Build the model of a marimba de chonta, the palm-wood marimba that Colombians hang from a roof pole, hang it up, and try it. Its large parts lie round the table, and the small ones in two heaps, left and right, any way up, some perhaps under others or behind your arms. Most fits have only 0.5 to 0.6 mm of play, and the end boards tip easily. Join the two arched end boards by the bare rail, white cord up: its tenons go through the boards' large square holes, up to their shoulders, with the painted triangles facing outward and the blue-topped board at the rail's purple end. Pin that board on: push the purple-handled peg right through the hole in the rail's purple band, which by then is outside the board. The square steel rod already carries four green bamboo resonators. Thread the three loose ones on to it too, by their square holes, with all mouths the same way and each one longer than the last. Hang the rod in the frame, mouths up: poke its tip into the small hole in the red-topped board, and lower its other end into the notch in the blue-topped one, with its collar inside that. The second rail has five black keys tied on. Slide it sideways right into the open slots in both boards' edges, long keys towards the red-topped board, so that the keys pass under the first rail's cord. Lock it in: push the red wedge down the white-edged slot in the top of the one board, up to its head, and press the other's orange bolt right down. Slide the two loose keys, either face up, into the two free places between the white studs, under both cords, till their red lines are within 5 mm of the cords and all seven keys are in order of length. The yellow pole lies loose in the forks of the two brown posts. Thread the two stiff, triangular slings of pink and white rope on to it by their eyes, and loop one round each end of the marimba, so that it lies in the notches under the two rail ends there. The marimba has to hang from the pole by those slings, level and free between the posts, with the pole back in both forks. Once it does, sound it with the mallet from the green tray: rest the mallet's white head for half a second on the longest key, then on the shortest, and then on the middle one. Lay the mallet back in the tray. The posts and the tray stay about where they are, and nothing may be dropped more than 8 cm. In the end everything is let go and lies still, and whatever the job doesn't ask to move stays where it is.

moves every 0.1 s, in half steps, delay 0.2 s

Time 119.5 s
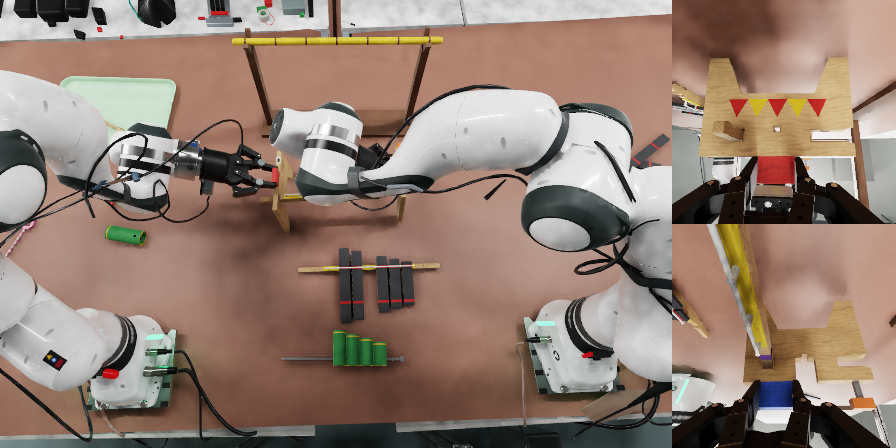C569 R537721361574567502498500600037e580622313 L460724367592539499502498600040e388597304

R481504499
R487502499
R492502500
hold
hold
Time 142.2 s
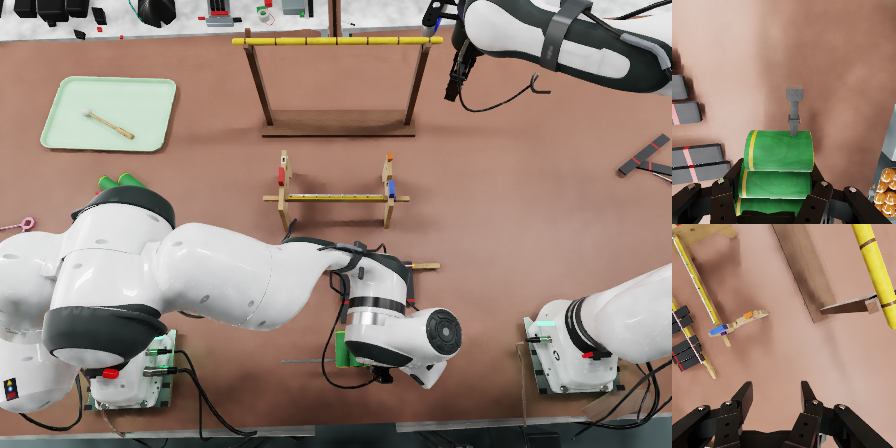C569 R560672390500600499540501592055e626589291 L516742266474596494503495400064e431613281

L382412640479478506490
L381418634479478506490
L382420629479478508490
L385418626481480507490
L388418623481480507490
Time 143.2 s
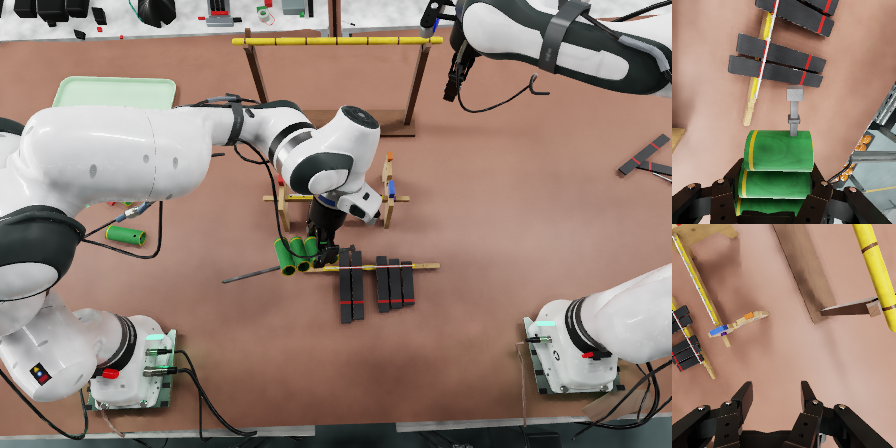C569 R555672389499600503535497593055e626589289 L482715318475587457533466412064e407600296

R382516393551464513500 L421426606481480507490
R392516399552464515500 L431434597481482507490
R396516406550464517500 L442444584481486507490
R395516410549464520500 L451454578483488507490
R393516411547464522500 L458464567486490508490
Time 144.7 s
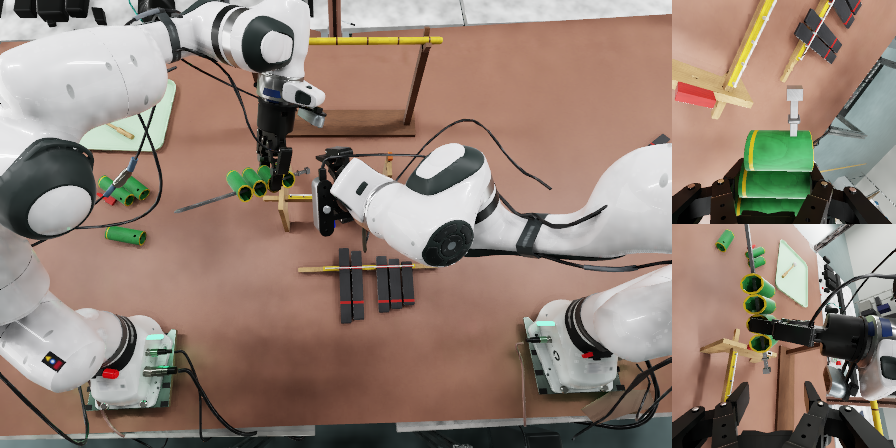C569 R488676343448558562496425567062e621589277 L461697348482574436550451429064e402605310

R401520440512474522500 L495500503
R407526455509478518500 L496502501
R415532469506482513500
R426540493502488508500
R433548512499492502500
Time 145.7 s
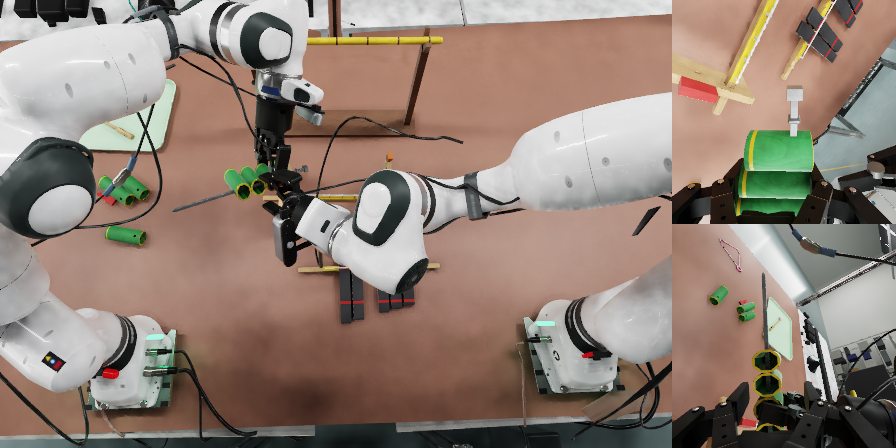C569 R460681338428538559501417556062e607596299 L460696349481574436551451429064e402605310

R500516492500494494500
R504516491500494494500
R505518488500496494500
R506518492500496494500
R507518494498498494500
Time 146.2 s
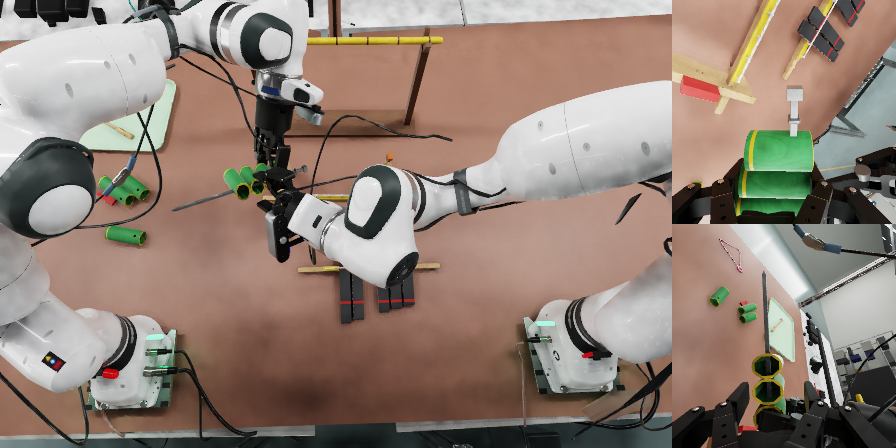C569 R458681339428539558500417556062e605598303 L460697349481574436551452429064e402605310

R508514498
R508510498
R506506498
R506502498
hold
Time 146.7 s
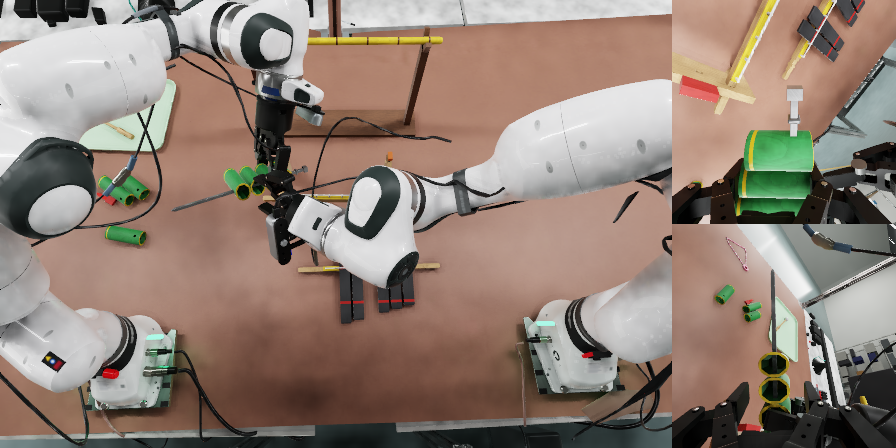C569 R459684338428540557498417556062e605598304 L460697349481574436551452429064e402605310

hold
hold
hold
hold
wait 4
R489504507
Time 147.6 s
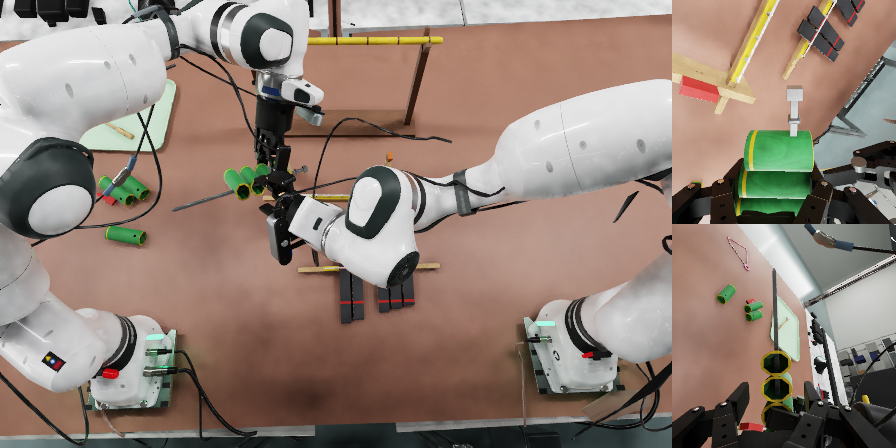C569 R459684338428541557498418557062e605598304 L460697349481574436551452429064e402605310

R481510513
R477512515
R470516519
R464518520
R460518521
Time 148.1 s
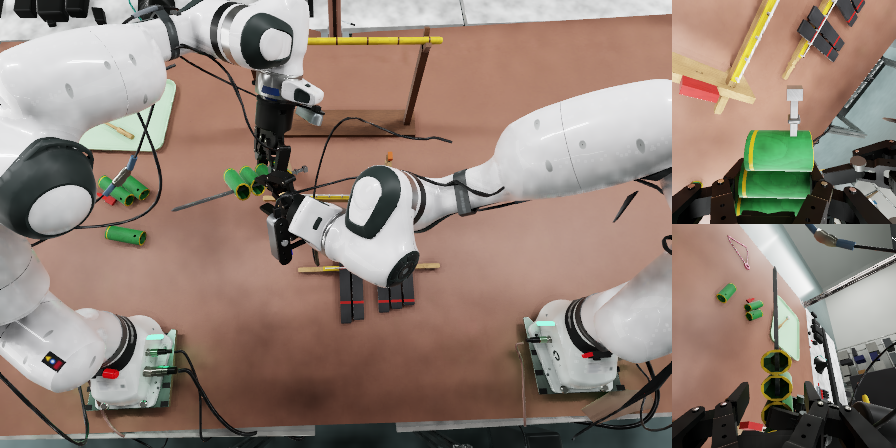C569 R459685339429541557497417556062e605599305 L460697349481574436551452429064e402605310

R461516517
R461516515
R462516514
R461514515
R461514515
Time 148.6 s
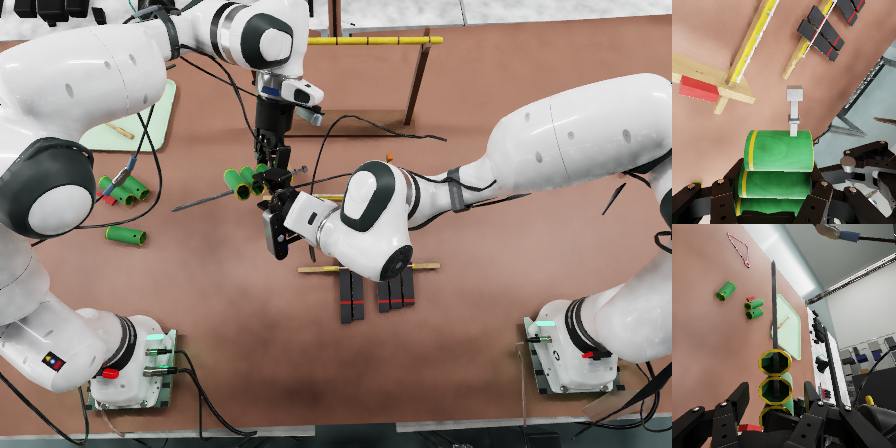C569 R457686341429542556497418557062e603601308 L460697349481574436551452429064e402605310

R462512512
R467512509
R469510508
R473508507
R473506507
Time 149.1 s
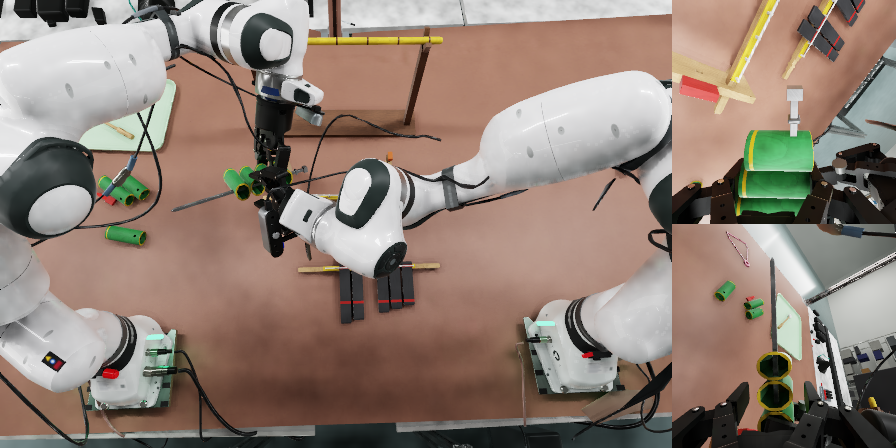C569 R455687342429543556497418558062e602602310 L460697349481574436551452429064e402605310

R474506505505498503500
R476508504505498503460
R482508503502498501460
R488504503501498502460
R494500502501498502460
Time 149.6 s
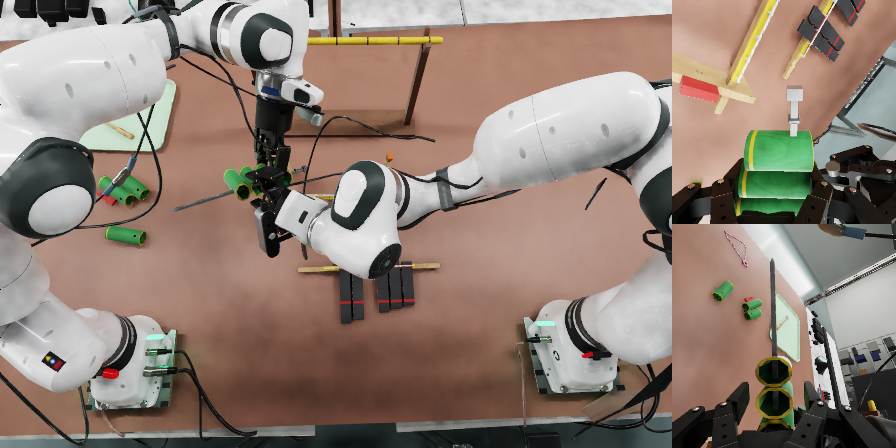C569 R453688343429541557497417556047e600604311 L460697349481574436551452429064e402605310

R500496500500498500460 L504498499
R501496498500500500460 L505498497
R501496498500500500460 L507498496
R501496498 L507498496
R501496498 L507498496
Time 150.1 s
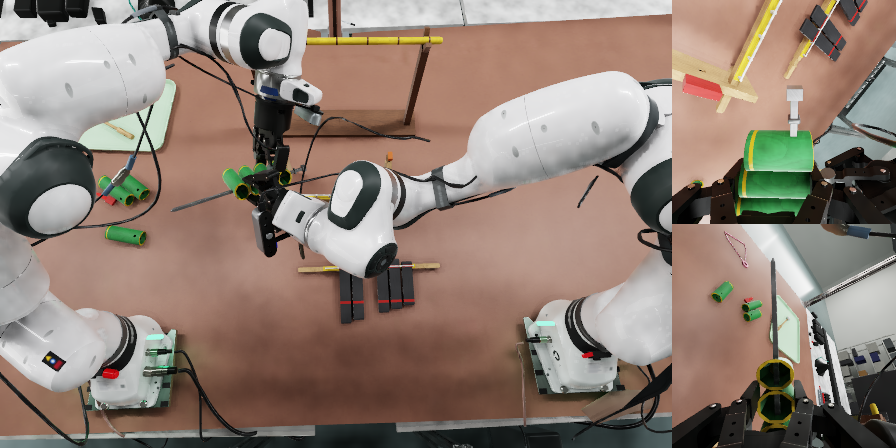C569 R452689343429541557497417556040e599605312 L459697349481574436551452429064e402605310

R501496498 L507498496
R501496498 L507498496
R501496498 L505498497
R501496498 L507498496
R501496498 L507498496
R501496498 L505498497
R501496498 L505498497
R501496498 L505498497
R501496498 L505498497
R501496498 L505498497
R501496498 L505498497
R501496498 L505498497
R501496498 L505498497
R501496498 L505498497
R501496498 L505498497
R501496498 L505498497499500498522
R501496498 L505498497499500498522
R501496498 L512476515499500498522
R501496498 L516454537499500498515
R502496499 L508426552499502498500
R502496501 L499412558499502496500
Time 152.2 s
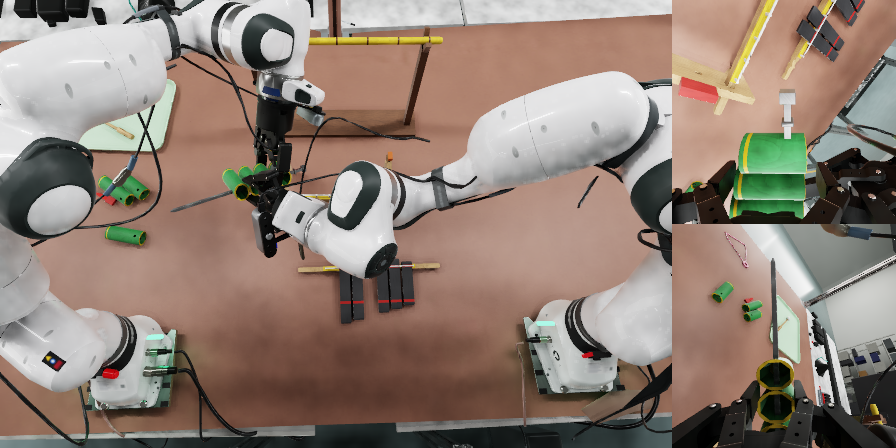C569 R452689343428541557497417556040e599605312 L461695350481575437550452428085e402605310

R504496501 L464406520499514490500
R504496501 L430404480501524481500
R504496501 L397412441503536474500
R504496501 L369414413506542469500
R504496501 L344460399508546467470
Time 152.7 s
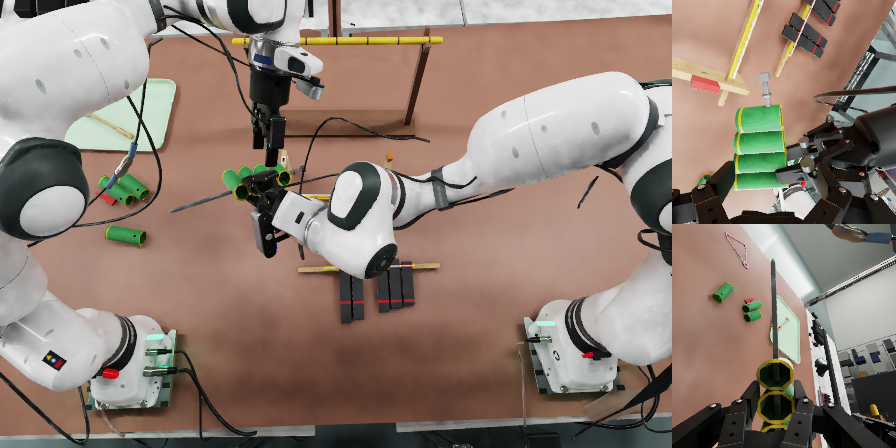C569 R452688343428541557497417556040e599605312 L459677351482577439537448423085e397601304

R504498501 L332510394511548464470
R536482465490510509490 L336572406511544466471
R568468430478520518490 L342612414510542466488
R598458401468532527490 L349634425508540469500
R622450390465540530490 L356638433508538469500
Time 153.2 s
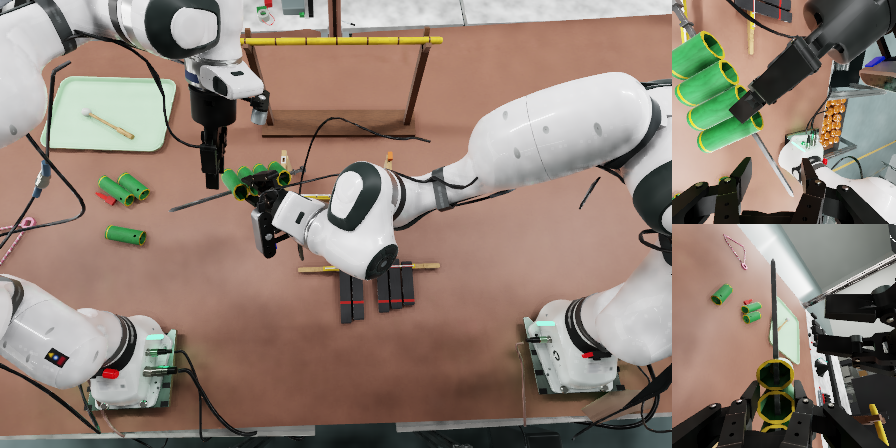C569 R452687339428541556501420560040e601602308 L436675334484584448501447415055e381589279

R617460419464548535490 L353634455509536471500
R604464462461556540490 L347632469507536473500
R569488504460558542490 L349620508508532475500
R536512527455558541490 L355606539506528476500
R506536561451556542490 L364588572505522480500
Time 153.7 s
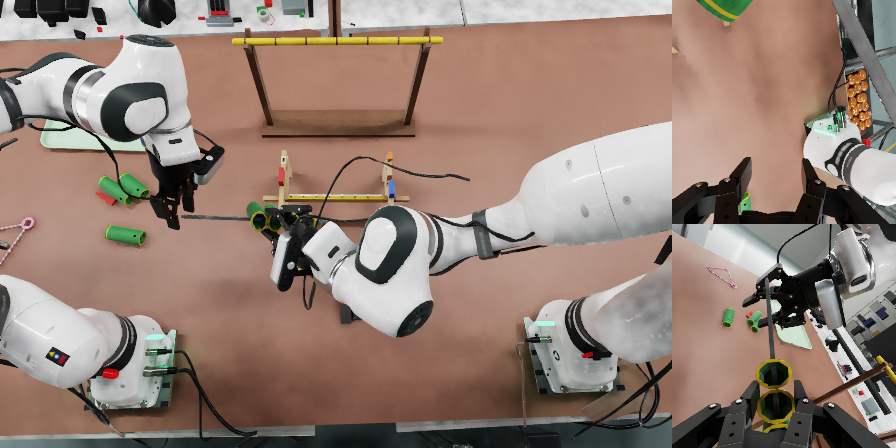C569 R467680321434542562534443575040e609593293 L411701327488588455473453416055e370588265

R483552583447554541490 L370578595504520484500
R467562608448546537490 L375576611501518489500
R456566628451540532490 L377580618500516492500
R451562631460532527490 L376582625497516495500
R452556627467526523490 L373584630497516495500
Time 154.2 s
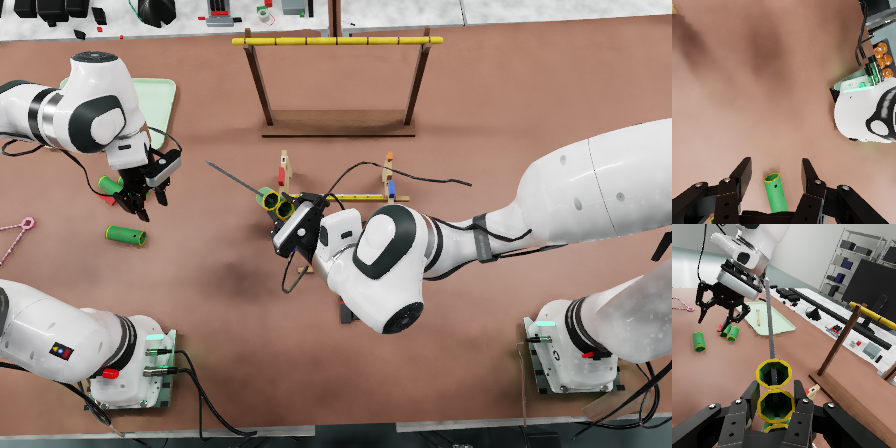C569 R468684335444545569567477570040e607595297 L389715342495592461459462417055e369588271

R453548608475520521490 L373582630495516495500
R455540593478516518490 L372580626495516497500
R460534575484512517490 L382574615495516497500
R463528564486510516490 L391570608497514497500
R471522539489506511490 L405562594497512495500
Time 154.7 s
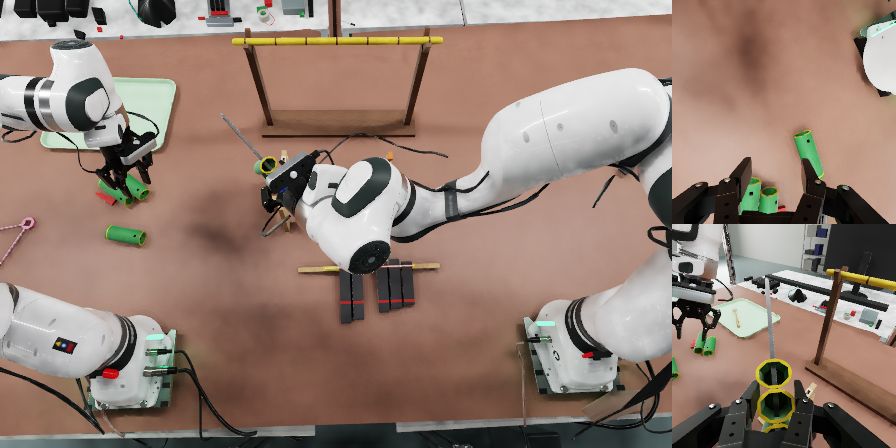C569 R463692357449551570579495561040e602603312 L369728364496592462450465421055e373592293

R477518521492502508490 L417554585497510495500
R481514507496500507490 L428546571497508495500
R486512502 L436542563498506494500e487544576
R488512501 L454530544498504494500e488534555
R488512501 L468522527498502494500
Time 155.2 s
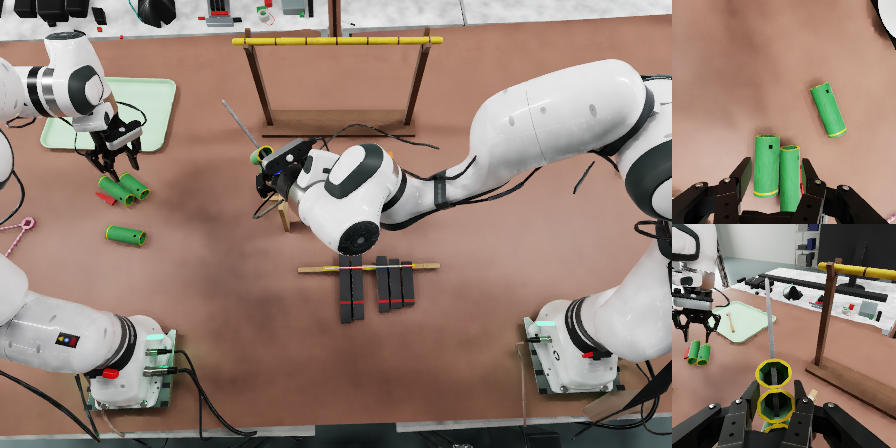C569 R461693362449552569581500559040e600607316 L355737378495592462444466424055e375598309

R488512501 L479514514
R490510501 L486510508
R492506500 L489508505
R496500499 L487508506
R497498497 L486508504
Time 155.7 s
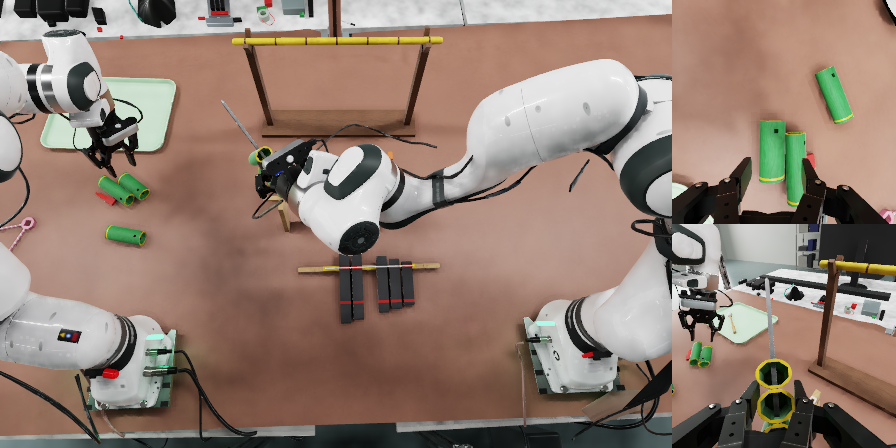C569 R460695362448551569581502559040e600608318 L353739380496592462443466425055e373601313

R499496498 L488508503
R502496499 L492504500
L498502499
R504498501
R504498501 L501496498
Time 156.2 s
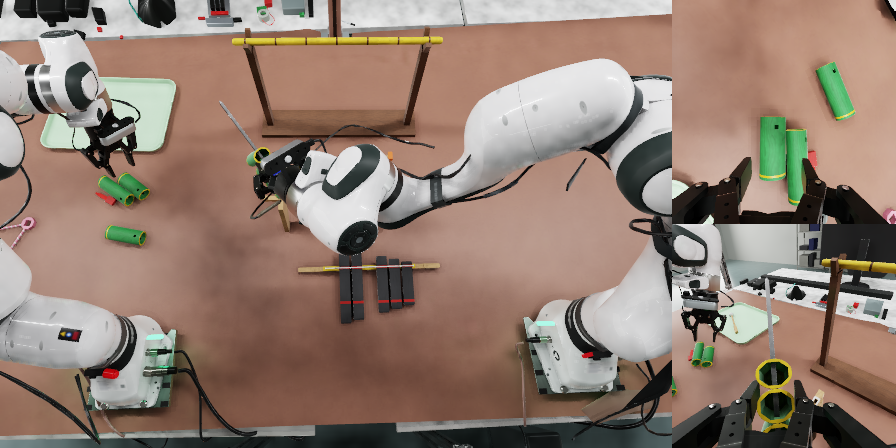C569 R459695362448551568580503559040e599609318 L351740381497592462443467425055e373602315

R504498501 L501494498
R504498501 L501496498
R504498501 L503496497
R504498501 L503496497
R504498501 L503496497
R504498501 L501496498
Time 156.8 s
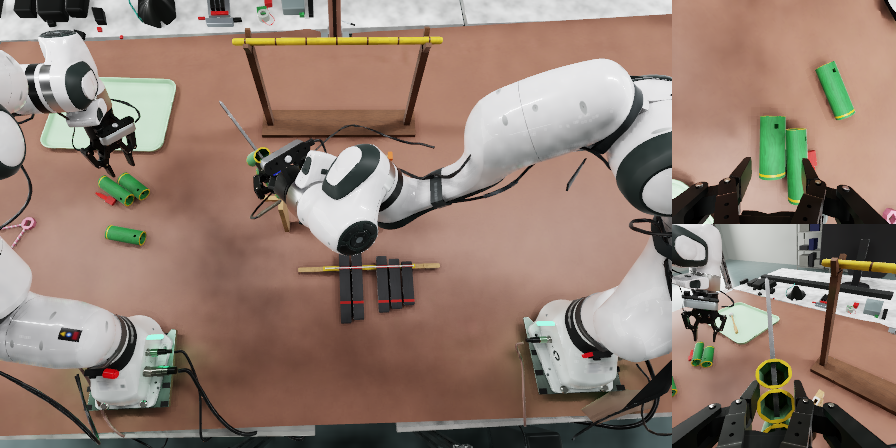C569 R459695362448551568580503559040e599609318 L351740381497592461443467425055e373602315

R504498501 L502496499
R504498501
R504498501
R504498501
R504498501
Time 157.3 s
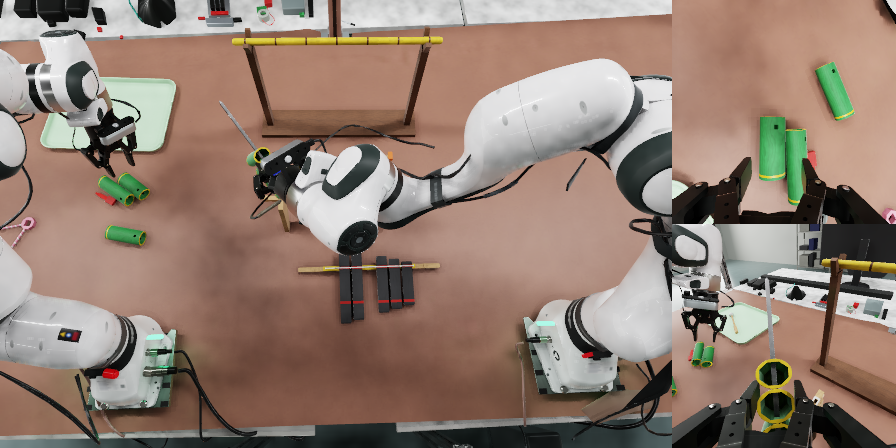C569 R459694362448551568580503559040e599609318 L351740381497592461443466425055e373601314

L498504494514500490500
L497512488526500481500
L493518481538498473500
R504502499 L490518470545498469500
R504502499 L491528465542498472500
L497538466537498476500
L505546472525500487500
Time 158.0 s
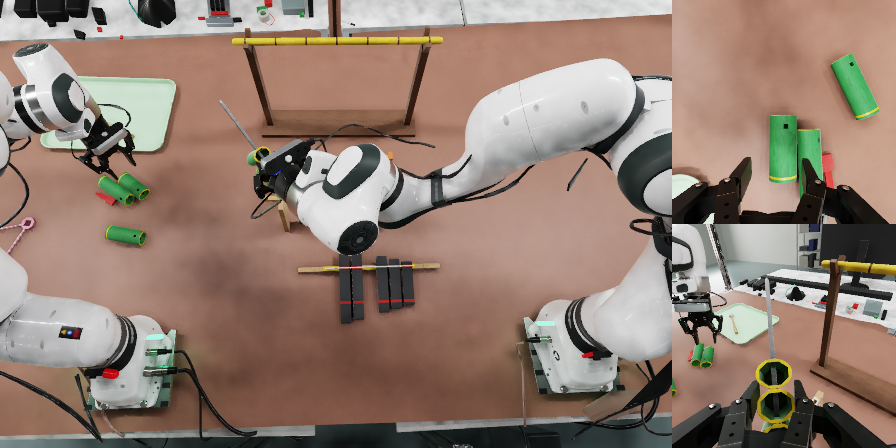C569 R460694362448551568580503559040e600608318 L351744381513597480440492421055e370599311

L507548481515500494500
L508544490508500500500
L505540497
L499538498e476514519
L496538499e472514518
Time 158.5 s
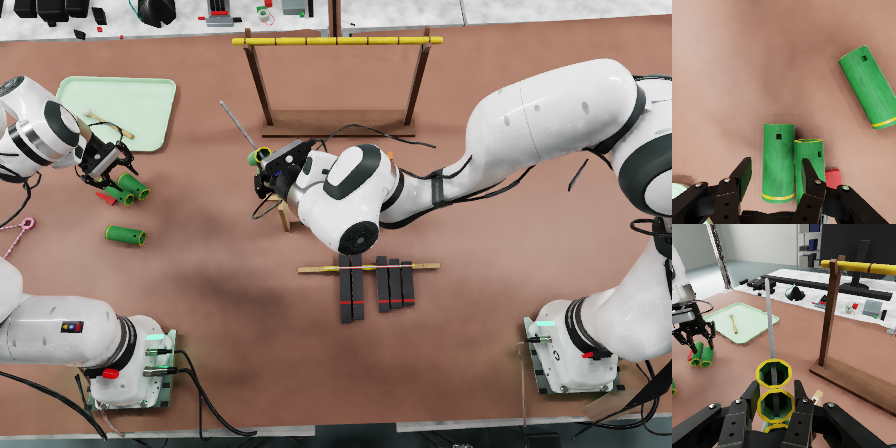C569 R460694362448551569580502559040e600608318 L352751378520597490440504420055e367598308

L493538496
L487536489
L486542487497502505500
L488548485498502507500
L488548485498502507500e471518524
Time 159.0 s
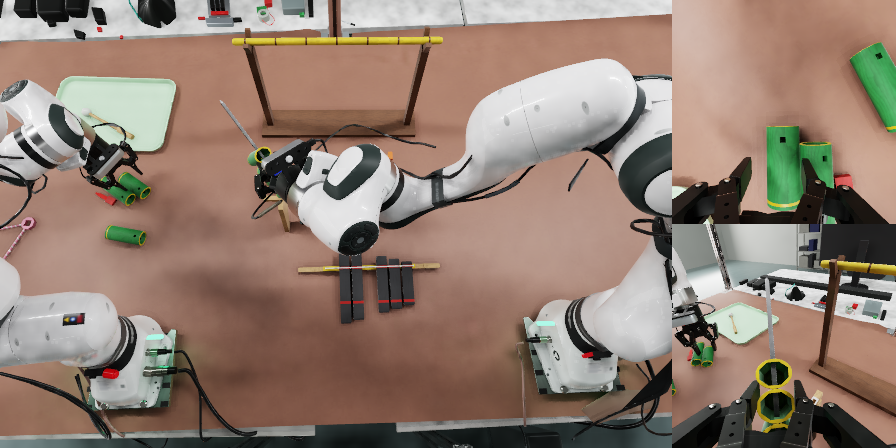C569 R460694362448551569580502559040e600608318 L354752379521597492441507420055e365599309

L486546485497502505500e473518522
L484536488
L485524492498498507500
L488520493500500506500
L491516496500500506500
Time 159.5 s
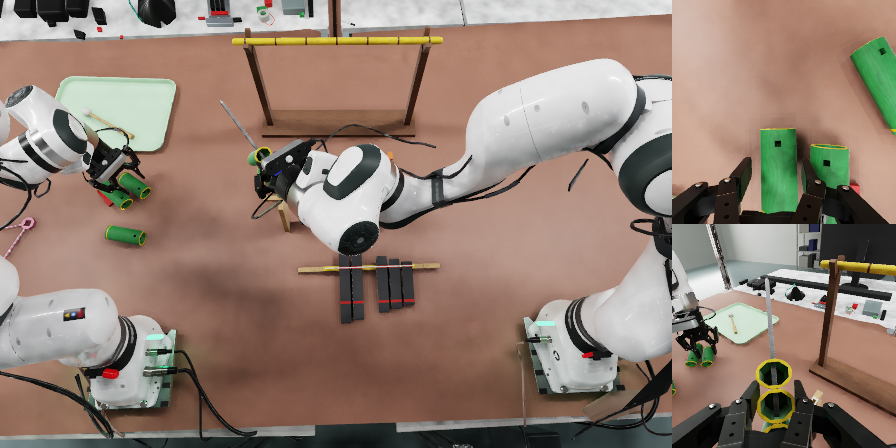C569 R460694362448551569580502559040e600608318 L353756377522597491440506420055e363600311

L493514496
L495510497499498504460
L497504497501500502460
L499500498500500500460
L499498498500500500460
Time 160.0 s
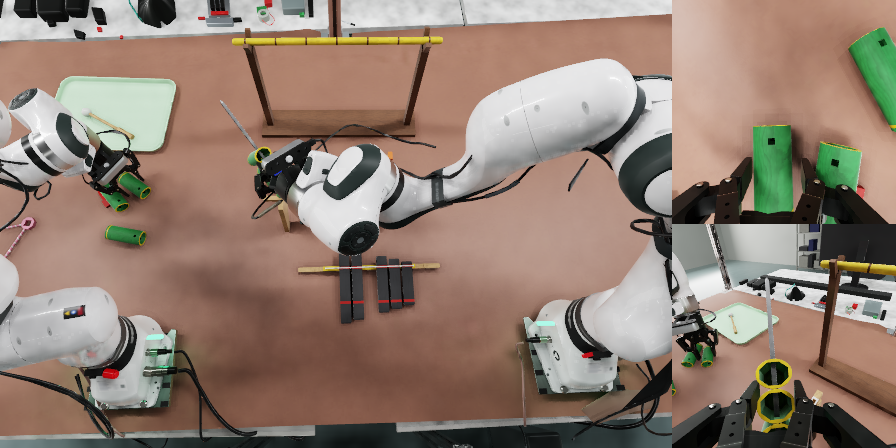C569 R460694362448551569580502559040e600608318 L352758377519598491440504420040e362601312

L499498498500500500461
L499498498500500500461
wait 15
R514482474497502497490
R527464447496502493490
R539446421495504489490
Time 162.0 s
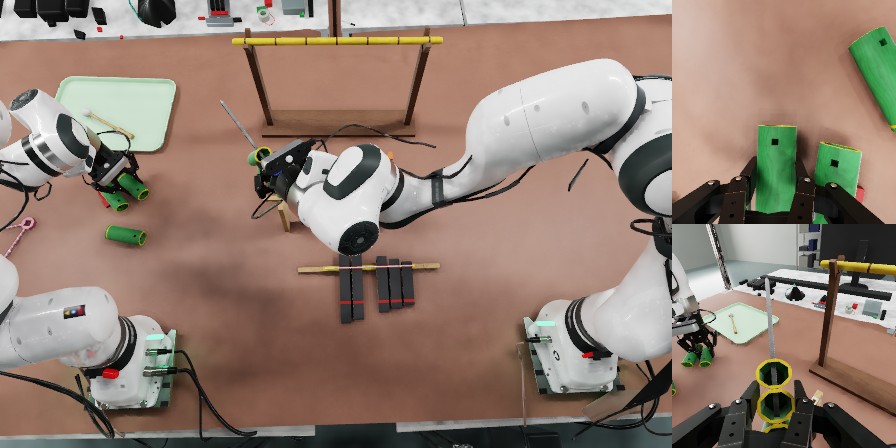C569 R460694362448551568581503559040e601607316 L352758377519598491440504420040e362601313

R551434412498502486490
R553438407498502484490
R553448407497504482490
R536468405494504479490
R519482402494504477490
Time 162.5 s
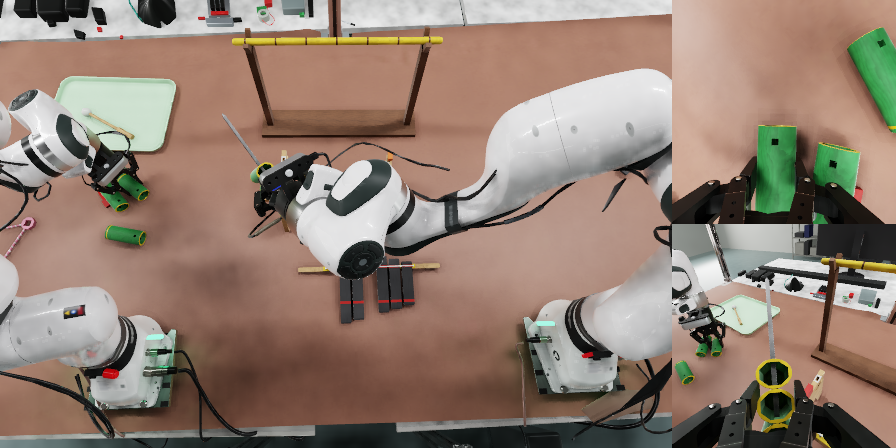C569 R466684342455559567583502555040e604600306 L352758377519598491440504420040e362601312

R490510409492504479490 L501498502
R465534416490502480490 L501498502
R447564436487502483490
R435592451486500485490
R431616469484500488490
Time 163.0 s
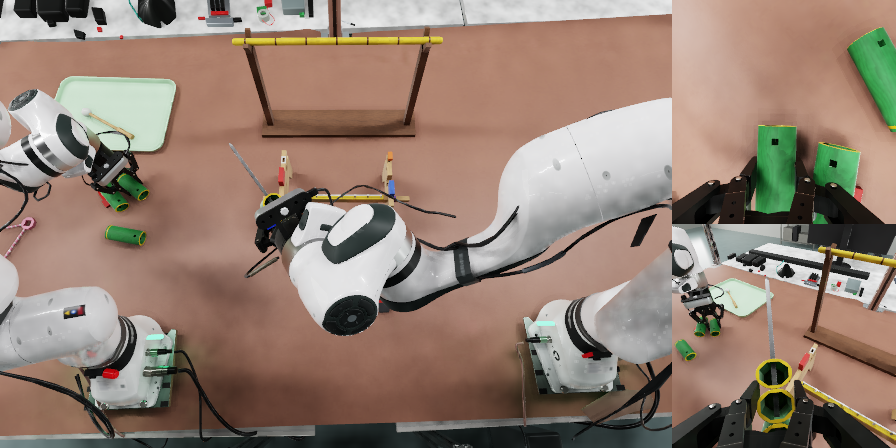C569 R468685326464564568586494551040e602599301 L352758377519598491440504420040e362601312

R432626479485500490490
R429626484490498492490
R430620486493498496490
R432618485495498497490e414590519
R433616483495500497490e418590510
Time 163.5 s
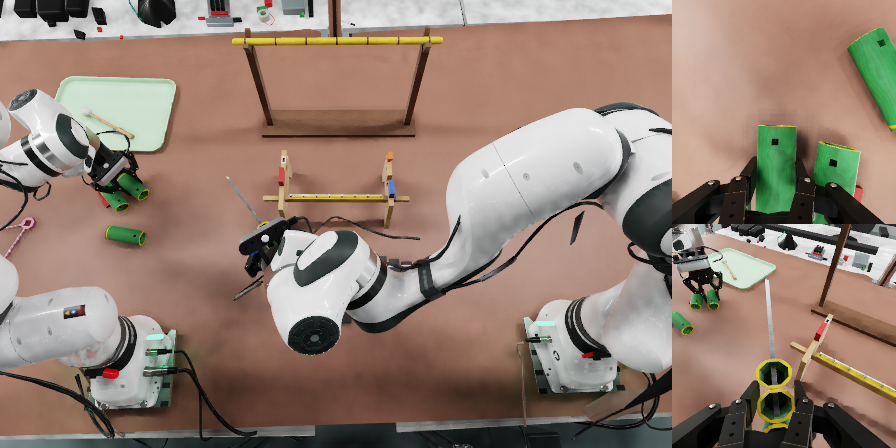C569 R462706320470571563586492551040e588610307 L352758377519598491440504420040e362601312

R438606484
R440598485
R447588489500498500490
R455582496
R463574500
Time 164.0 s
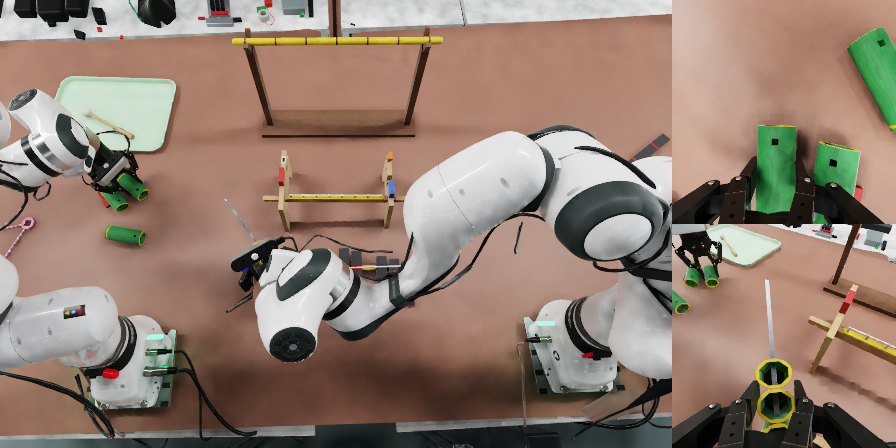C569 R455724316472574562586491550040e578621308 L352758377519598491440504420040e362601312

R468572503
R471566502
R473564501
R475552499
R475544499
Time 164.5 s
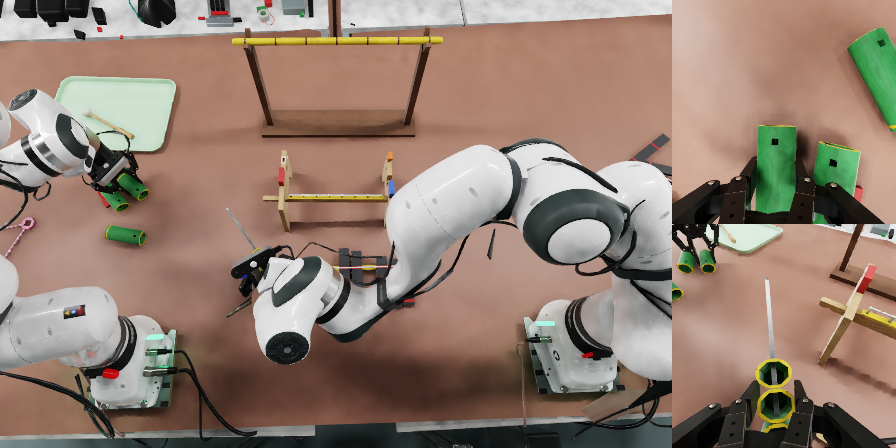C569 R454735316473574562587491549040e573628309 L352758377519598491440504420040e362601312

R475536499
R477530500
R477530500
R477530500
R477528498
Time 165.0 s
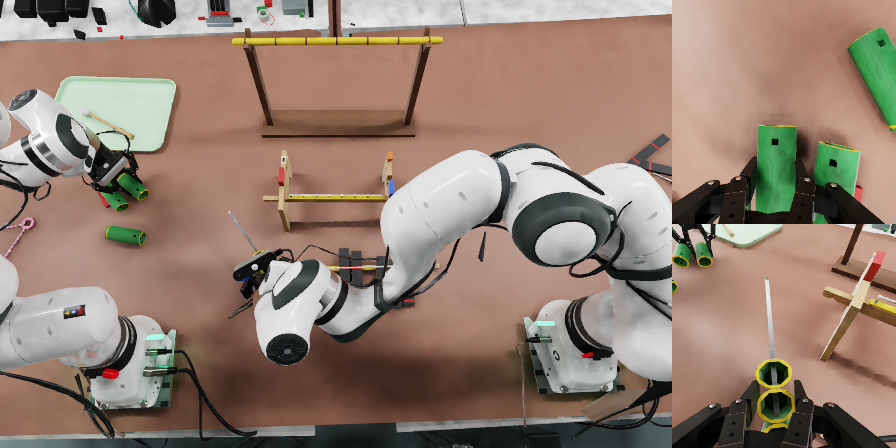C569 R453739316473574562587491549040e571631309 L352758377519598491440504420040e362601312

R477526498
R476522496
R477522498
R481520497
R485516498
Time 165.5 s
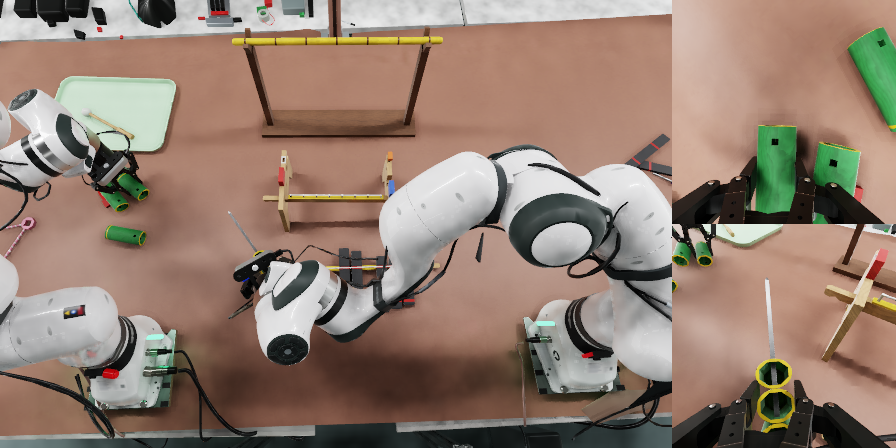C569 R452741316472573562586490550040e570633309 L352758377519598491440504420040e362601312

R491508498
R496500499
hold
hold
hold
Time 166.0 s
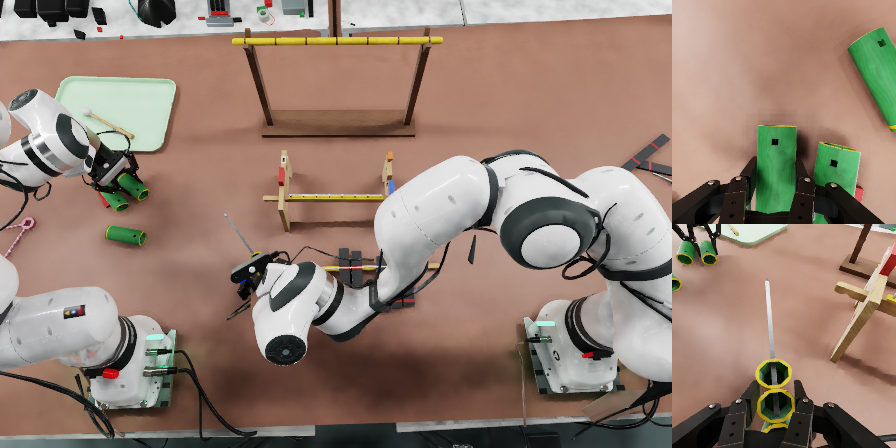C569 R450743316471573562586491550040e569635309 L352758377519598491440504420040e362601312

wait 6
R504498499499500498514
R504498499499500498509
R504498499499500498509
R504498499499500498507
R504498501
